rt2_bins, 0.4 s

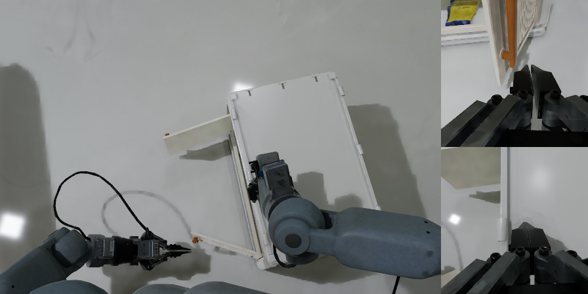R 357 11 283, 44 25 -86, 48 -88 0, 0. L 163 137 89, 24 -86 -44, -96 -27 1, 4. Camera 109 40 1463, 23 6 -97, 24 -97 0

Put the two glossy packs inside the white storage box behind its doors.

0 128 128 128 128 128 127 255 191 117 128 120 125 128 247
